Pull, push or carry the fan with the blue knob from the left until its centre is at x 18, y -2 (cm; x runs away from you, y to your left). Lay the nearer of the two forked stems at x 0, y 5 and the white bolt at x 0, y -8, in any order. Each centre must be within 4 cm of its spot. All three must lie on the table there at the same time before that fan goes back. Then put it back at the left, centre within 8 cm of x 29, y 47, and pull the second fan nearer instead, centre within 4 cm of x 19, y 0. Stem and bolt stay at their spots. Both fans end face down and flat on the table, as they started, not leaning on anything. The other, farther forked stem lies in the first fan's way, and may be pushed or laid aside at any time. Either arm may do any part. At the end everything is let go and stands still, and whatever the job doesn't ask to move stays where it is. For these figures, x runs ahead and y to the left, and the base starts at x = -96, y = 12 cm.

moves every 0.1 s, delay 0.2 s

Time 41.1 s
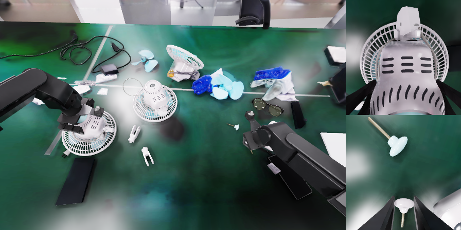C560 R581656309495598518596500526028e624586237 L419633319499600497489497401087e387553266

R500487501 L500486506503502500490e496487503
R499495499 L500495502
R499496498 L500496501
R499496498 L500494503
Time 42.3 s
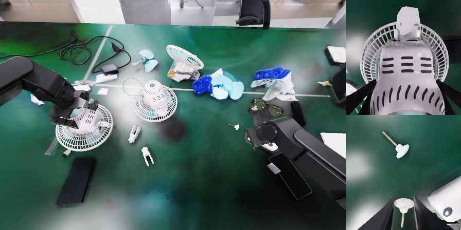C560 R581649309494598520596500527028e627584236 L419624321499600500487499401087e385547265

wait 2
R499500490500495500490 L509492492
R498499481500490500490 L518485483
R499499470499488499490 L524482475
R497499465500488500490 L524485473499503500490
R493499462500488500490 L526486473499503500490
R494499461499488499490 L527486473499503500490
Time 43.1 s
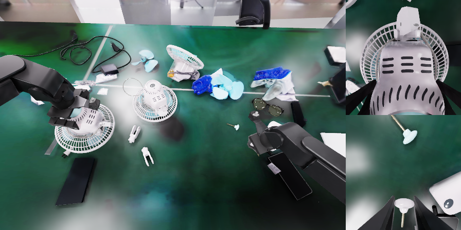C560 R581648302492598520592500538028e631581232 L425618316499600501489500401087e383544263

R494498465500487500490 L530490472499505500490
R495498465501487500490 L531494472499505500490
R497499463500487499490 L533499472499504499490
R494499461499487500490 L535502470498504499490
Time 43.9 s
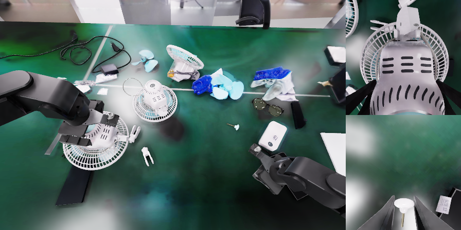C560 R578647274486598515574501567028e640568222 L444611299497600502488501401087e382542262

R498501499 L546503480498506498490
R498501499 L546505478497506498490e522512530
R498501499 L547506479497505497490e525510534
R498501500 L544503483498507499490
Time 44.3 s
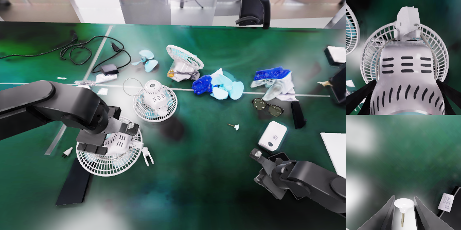C560 R578647272485598515572501570028e641566221 L458611295497600503485503401087e387547270

R498501499 L545502489499506499490
L547503490498505498490
L547503491498505498490e538507538
L545503493498505499490e541500540
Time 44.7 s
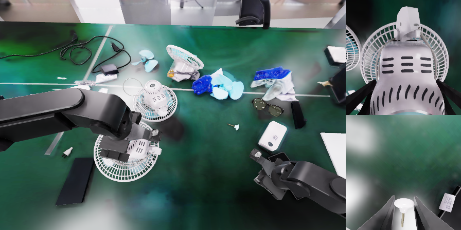C560 R578647272485598514572501570028e641566221 L473611291497600503482503402087e397551281

L542501498499506501490
L543503501499504500490
L542506502498504500490e544499531
L541505505498503500490e545491532
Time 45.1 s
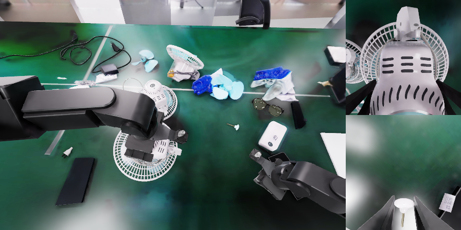C560 R578647272485598514571501570028e641566221 L488611292499600504478504402087e410552293

L538503512500504502490
L539504512499503501490
L538506511498503501490e545488523
L537505513e545481524
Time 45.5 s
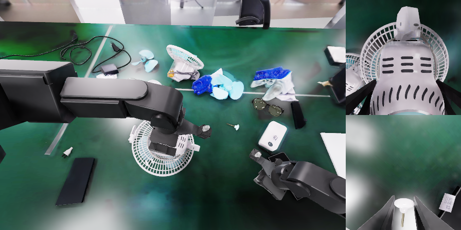C560 R578647272485598514571501570028e641566221 L503611296500600503476503403087e425550303

L535504519502503502490
L536507519
L535512516499502502490e545485514
L535512518e548480514
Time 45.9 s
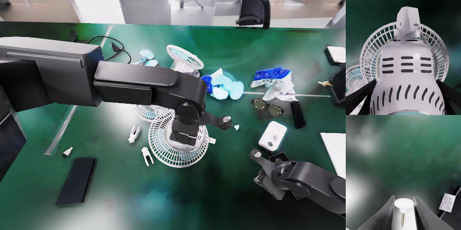C560 R578647272485598514571501570028e641566221 L515611303500600504473503404087e439544310

L532512524502503503490
L531516523
L526525517
L524530513e538504500
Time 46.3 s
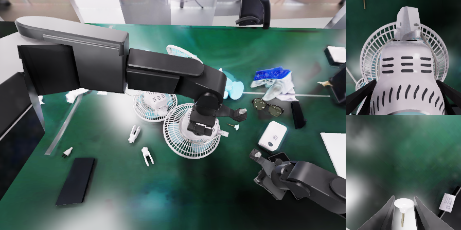C560 R578647272485598514571501570028e641566221 L528614311500600504470503405087e453540314

L515524504e528502500
L507524500500501503490
L506522499
L506526497
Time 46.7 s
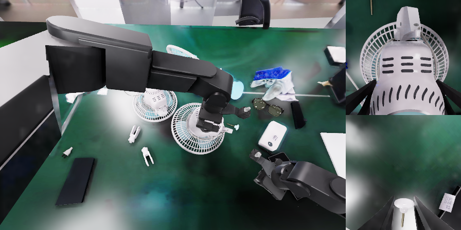C560 R578647272485598514571501570028e641566221 L534622316500600503471503404087e463541314

L506523493
L507519492
L507515494
L506514494
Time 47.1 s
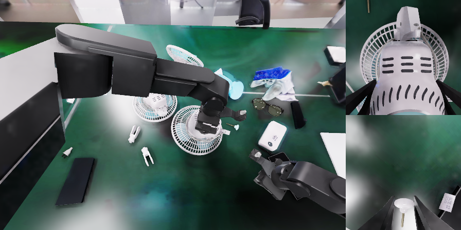C560 R578647272485598514571501570028e641566221 L534628317500600503472503404087e465544314

L506514493
L506514492
L507513492e508514495
L507512492e507514495
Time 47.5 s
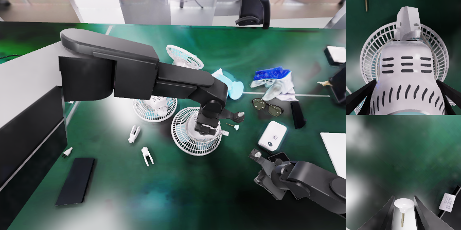C560 R578647272485598514571501570028e641566221 L534632317500600503472503404087e466546313

L509508493
L508505494
L509502497
L509501496
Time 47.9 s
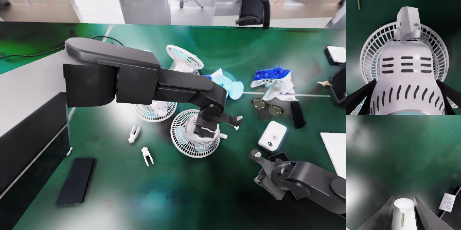C560 R578647272485598514571501570028e641566221 L533635316498600502471502404087e466549312

L509501495
L509501495
L508501495
L504502497
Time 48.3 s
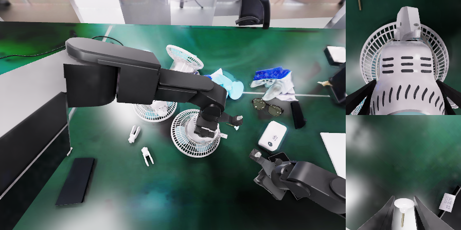C560 R578647272485598514571501570028e641566221 L534635316498600503471502404087e466549312

L501502498
hold
hold
hold
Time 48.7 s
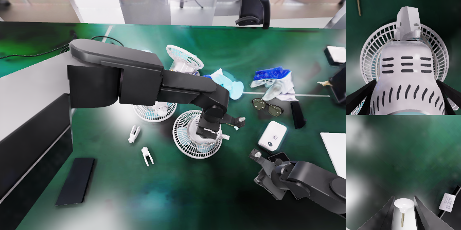C560 R578647272485598514571501570028e641566221 L535635315499600502470502405087e467549312

L500500500500501500514
L500500500500501500514
L500500500500500500513
hold
L498501500
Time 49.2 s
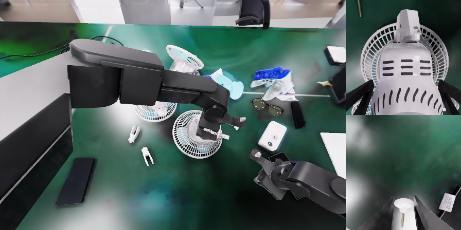C560 R578647272485598514571501570028e641566221 L536635315499600503470502405098e468549312

L498501500
L498501500
R490501502 L498493500
R481502503 L498484500
R466502504 L500473500
R462500508 L500466500
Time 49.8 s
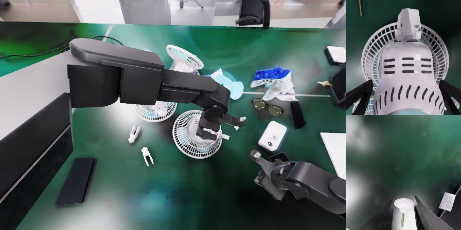C560 R577648271487598514571500570028e640568222 L536634316498600503470502405099e467548312

R460498508 L497464500
R460498508 L494465501
R461499508 L486469497500501499500
R461500508 L479473494
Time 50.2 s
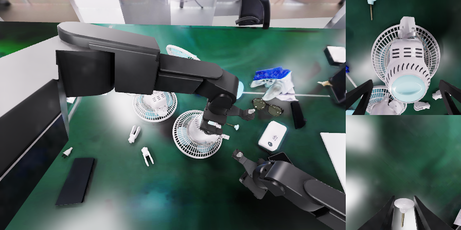C560 R565649272487598513572500570028e632579223 L537621315498600503469503405099e465541314

R463504507 L468485490498505500500e472478503
R465508507 L464494489498509500500e472479502
R477517506 L458500489500511502500
R488523505 L459504486499510501500
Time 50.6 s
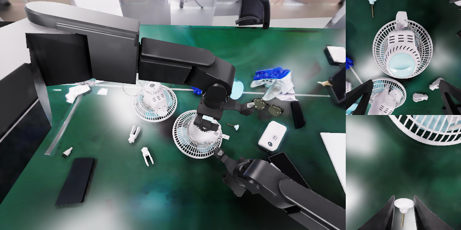C560 R550650274485598514571501570028e623589225 L530611314501600503464503407099e457535315

R499522503 L459506484498510502500
R501517502 L460505485499510502500
R500508504500500499521 L460503487499510501500
R499503504500500499521 L459503487499510501500
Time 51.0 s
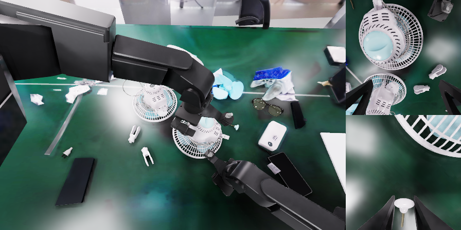C560 R545657274485598514571501570028e618593226 L517612309500600503450502413099e447530315

R499500505501500500519 L459504487499510501493
R499500504 L460504485498510501493
R500490503 L461507486499509501491
R500479503 L462510486499509501495
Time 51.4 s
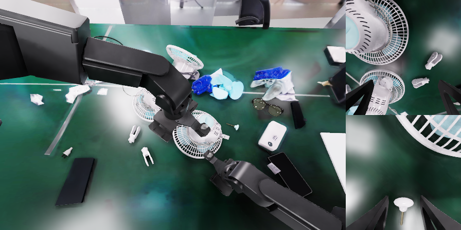C560 R545658274485598514571501570048e617593226 L503613305501600503437502423094e436529312

R506468504 L465517485498509501492
R514463505 L468523485498510501495
R528467504502500500513 L471530483496509502492
R532472502502500500513 L473532483496509502495
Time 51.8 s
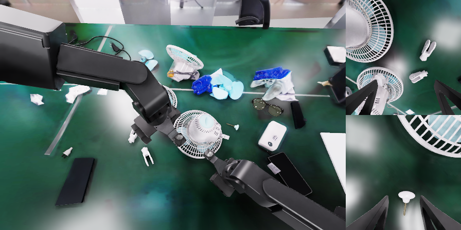C560 R546651274485598513571502571048e619592226 L491616303501600505425504434083e427529309

R533475499501500500521 L474533486497509502492e484525488
R534478496500500500514 L473533487497507502495e483525486
R533480493500500500521 L477534489497506501492
R534480493500500499515 L481532493498507501495
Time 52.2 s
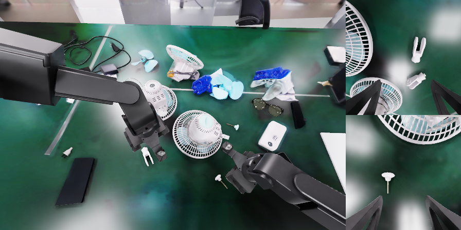C560 R558641276485598515571500570069e630582226 L483628299500600503415501448073e423536306

R521486494499500500509 L486521495498503501500
R518487495500500500514 L488518492497500502495
R516487495500500501513 L491517494498499502495
R522487493499499499508 L491519496
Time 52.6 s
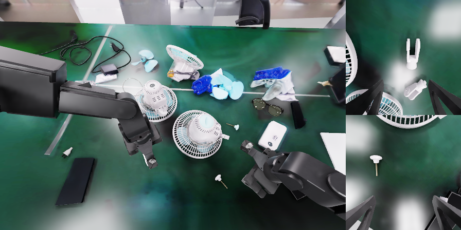C560 R568636275486598515572500570089e639571224 L479637298501600502410502456066e421542304

R515492496 L493514494e497513494
R510493496 L495508495e496509495
R509492494 L498504496
R513492494 L498502499
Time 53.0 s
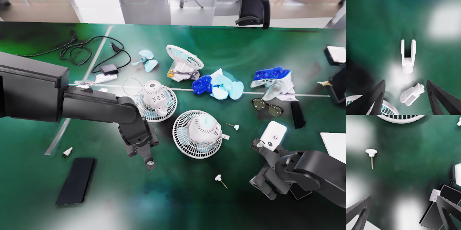C560 R574632275486598515572500570099e643564223 L477641297499600501410499456062e421545303

R510493496 L498502500
R506494495 L498502499
R507494495 L498502499
R507494495 L498501498
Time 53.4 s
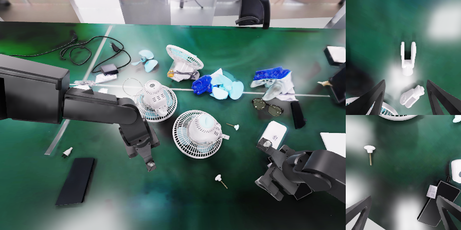C560 R577630274486598515572500570099e645559223 L477641296499600500410499456062e421546302

R508494495 L498500500
R504495495 L498500500
R502497495 L498500500
R500498496
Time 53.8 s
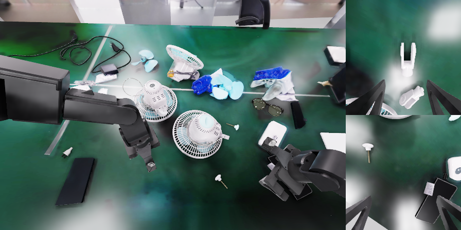C560 R580629274486598515572499570099e646556223 L477642296499600500411499455062e421546302

R500498496
R500498496
R500498496
R500498497
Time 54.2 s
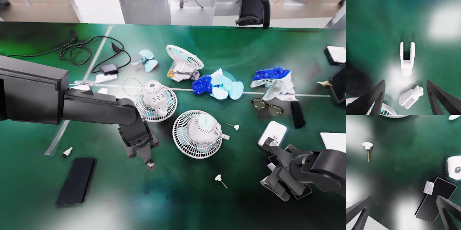C560 R580629274486598515572500570099e647555223 L477642296499600500411499455062e420546302

R500499498
hold
hold
hold
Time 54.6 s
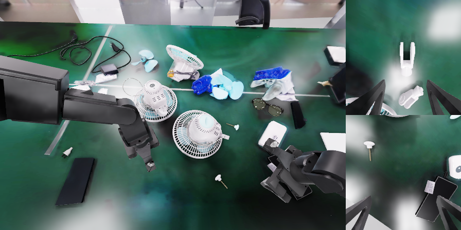C560 R580628273485598515571500570099e647555223 L477642296499600500411499455062e420546302

hold
L500507498500501500500
L500514496
L499522493499501500500
L500524494499502500500
L499525495499502501500
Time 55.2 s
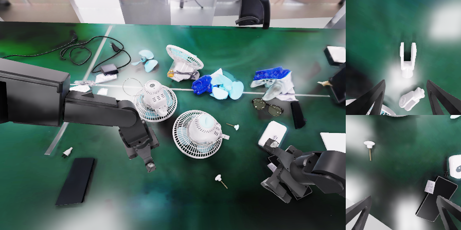C560 R580628273485598515571500570099e647555223 L477645296500600501410501455062e420548302

L502524497500503501500
L504521497499503501500
L504518496e508516497
L504513498e505514496
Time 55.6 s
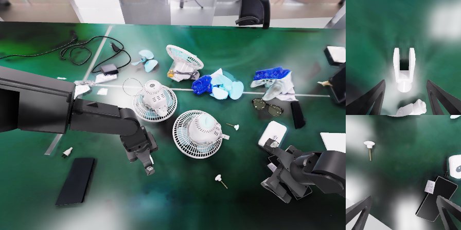C560 R580628273485598515571500570099e647555223 L475653296500600501410501456062e422553300

L507509496
L507503501500501499460
L507500504501501500460
L508500502501501500460
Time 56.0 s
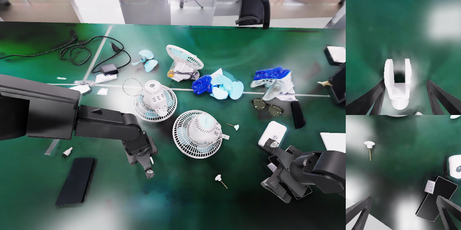C560 R580628273485598515571500570099e647555223 L474658294499600499410498457054e422557299

L509500501501501499473
L509500500500502499477
L509500499500502499477
L507500500500501499477
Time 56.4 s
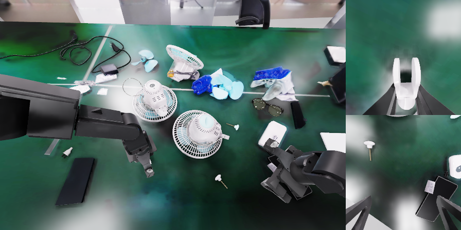C560 R580628273485598515571500570099e647555223 L474658295498600501410499457024e423557299

L502490500
L500480500
L502471500
L500467504
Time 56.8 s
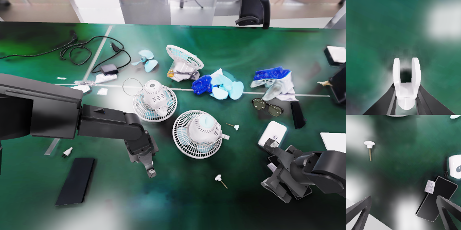C560 R580628273485598515571500570099e647555223 L476657294498600500409498458024e424557300

L496478505
L496490502
L496497500
L496497500
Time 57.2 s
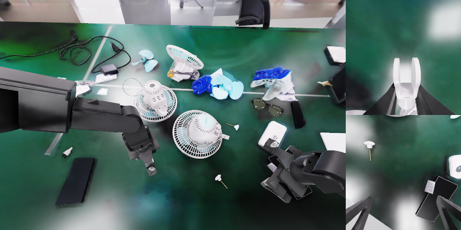C560 R580628273485598515571500570099e647555223 L478649295499600500409499458024e421553300

L496497500
L496497500
L496498501
L498498502
L499498502
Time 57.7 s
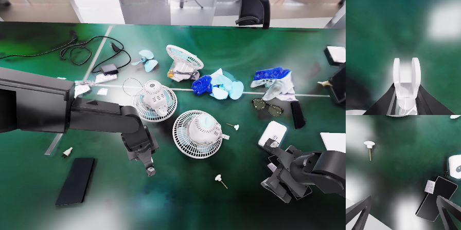C560 R580628273485598515571500570099e647555223 L477648294499600500409499458024e421552300

hold
hold
hold
hold
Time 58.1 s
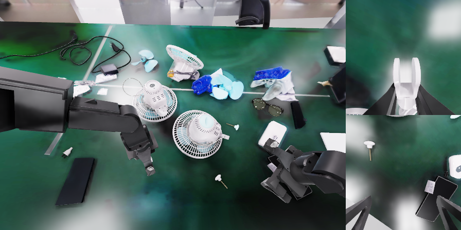C560 R580628273485598515571500570099e647555223 L477648295499600501409500458024e421552300

hold
L512500493
L524500486500498500490
L536501480
L545503473498501498490
L543502474
L541501477499500498490
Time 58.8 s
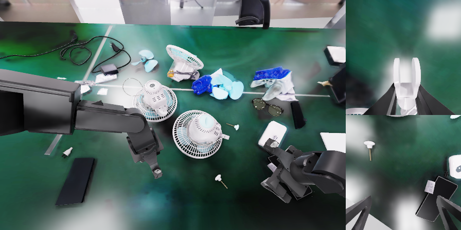C560 R580628273485598515571500570099e647555223 L483647291497600502411498454024e424555300

L540501476
L541502476499500498490
L540502476
L539503477499499499490
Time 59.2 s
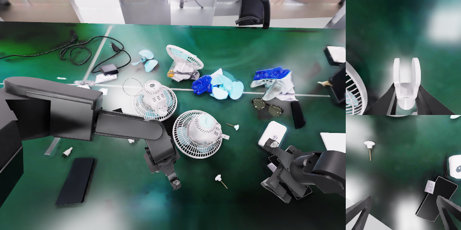C560 R580628273485598515571500570099e647555223 L496646284498600502412499453024e434562301

L538508479e532525493
L538512478499499499490e532527490
L527521483
L517528489
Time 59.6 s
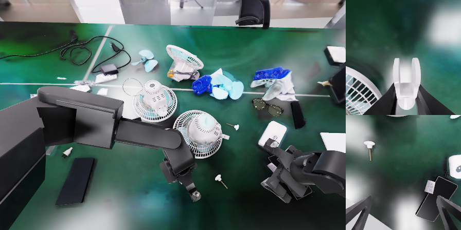C560 R580628273485598515571500570099e647555223 L509647277499600502413500451024e444569300

L506526498
L503520496
L504512494499501501529
L505507493499501501529
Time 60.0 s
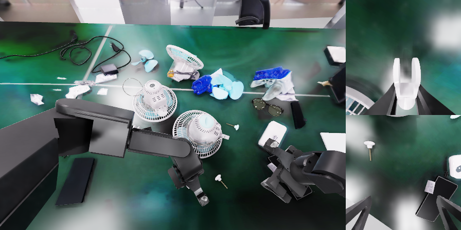C560 R580628273485598515571500570099e647555223 L514655275500600501414500449024e449575297

L505504493500501500525
L505504493500501500506
L504504492
L504504492
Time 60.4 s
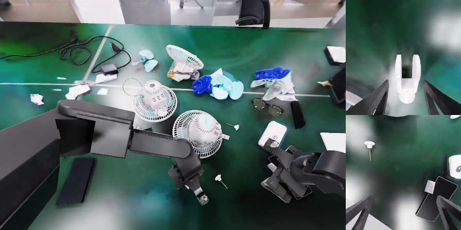C560 R580628273485598515571500570099e647555223 L514656275500600501414500449051e450576297

L503503494
L502493498500501500505
L501484501500500500505
L502471499499500499507
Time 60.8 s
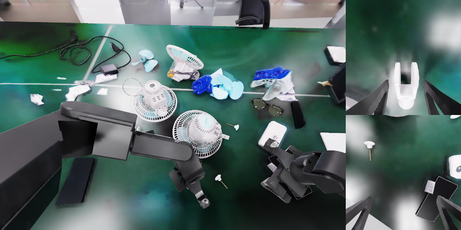C560 R580628273485598515571500570099e647555223 L515657273499600501414500450052e450576297

L502462503501501499505
L504458507501499498507
L502458507501496498505
L501460509501493498508
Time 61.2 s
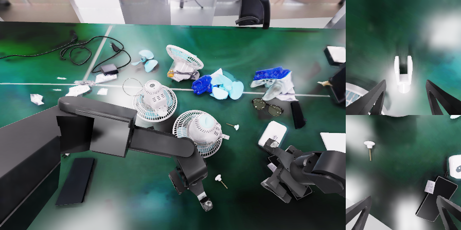C560 R580628273485598515571500570099e647555223 L515647271497600500414497450061e450573299

L500460510500490498506
L500461513501489498507e494468518
L501461514502489498505e497462520
L499461516503491500507
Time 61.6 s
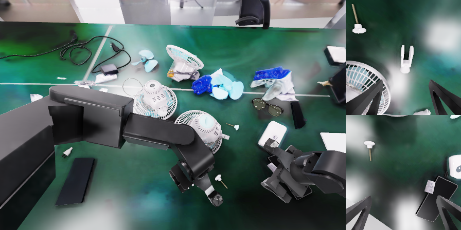C560 R580628273485598515571500570099e647555223 L517633273498600499420498440070e449567303

L502464512500491499505
L507469516499490498508e502466514
L509471529502489498506e505456517
L508479539504491501508
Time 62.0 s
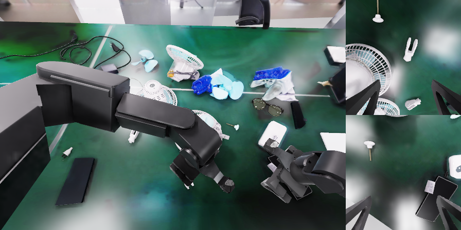C560 R580628273485598515571500570099e647555223 L519620277499600498431498428078e449556308

L514490532501491500505
L516496533500489500507e514477508
L517494537500487499505e516470509
L514493544504489501507
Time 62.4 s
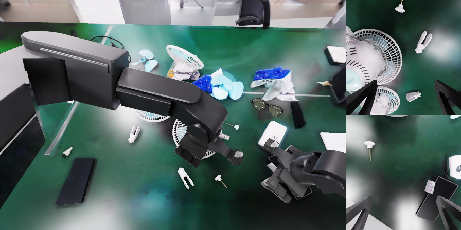C560 R580628273485598515571500570099e647555223 L522614289500600499442499419087e451544313

L513496540502488501505
L514498535500488501508
L515496534500489499506e516482504
L512494526501492499500e514480504
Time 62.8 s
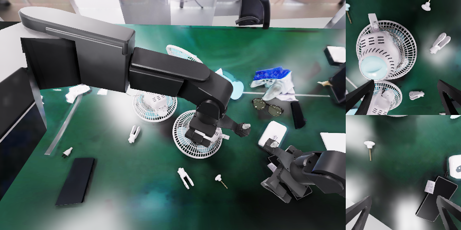C560 R580628273485598515571500570099e647555223 L527613303498600500455499411095e456536315

L505497525503494502500
L505504517500494501500
L505507514499494500500
L505507510499495500500
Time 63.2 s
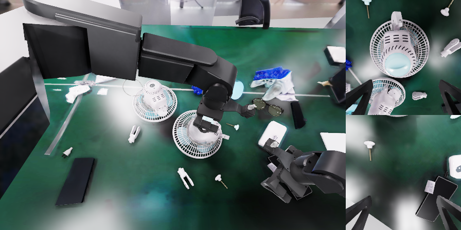C560 R580628273485598515571500570099e647555223 L532611313499600501465501406099e460532316

L504505506499497500500e508496501
L503505502e507495501
L500505501
L500504504
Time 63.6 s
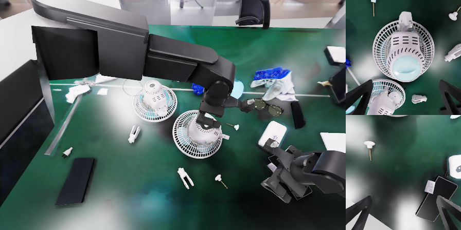C560 R580628273485598515571500570099e647555223 L533614316500600500470500405099e463533316

L500505503
L500507502
L500505500
L501504499
